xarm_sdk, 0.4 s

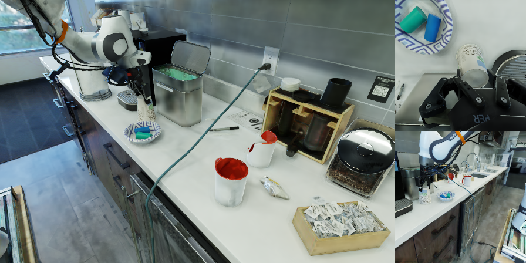R 628 261 96, 21 1 -98, -9 100 -1, 64. Camera 247 -599 512, 53 66 -54, 78 -62 1
arm.set_servo_cartesian([627.7, 261.2, 96.5, -179.6, 12.3, -175.0])
arm.set_gripper_position(616)

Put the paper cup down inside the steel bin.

arm.set_servo_cartesian([629.2, 257.3, 186.1, -179.7, 14.1, -175.6])
arm.set_gripper_position(610)
